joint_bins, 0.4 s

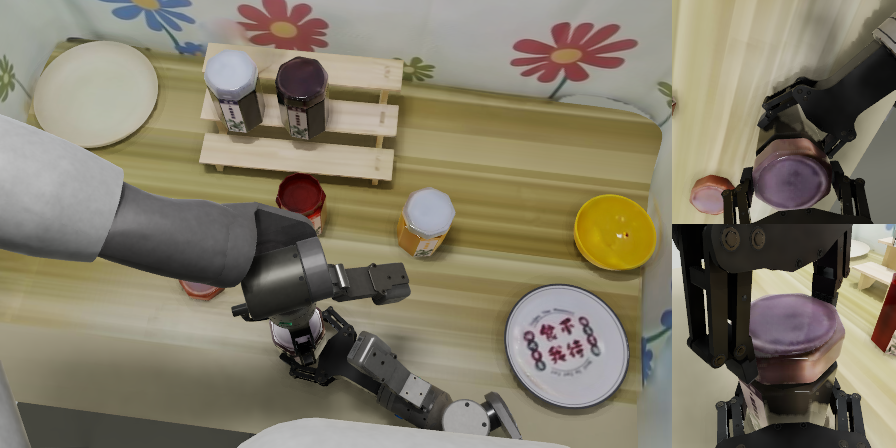R joints -21 8 -28 -88 -11 -12 33, 251 109 45, 39 89 -24, 92 -40 0, 71. L joints -105 29 131 -122 -120 49 29, 255 109 116, 0 0 -100, -92 -38 0, 71. Camera 125 44 892, 34 4 -94, 12 -99 0

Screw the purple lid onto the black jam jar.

128 128 128 128 128 128 128 204 131 127 129 129 130 126 128 204
